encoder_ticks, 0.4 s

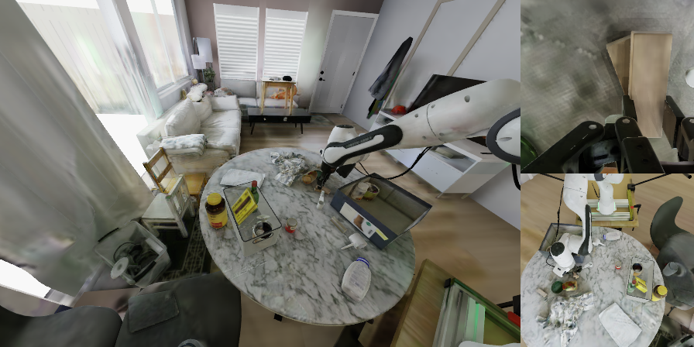R joints -22 42 3 -93 -2 136 -28, 646 -224 36, -2 1 -100, -17 99 1, 24. Camera 381 449 609, 60 -50 -63, -61 -79 5
1798,2531,2085,993,2026,3590,1727,24

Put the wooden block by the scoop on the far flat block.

1801,2534,2082,992,2023,3608,1728,0
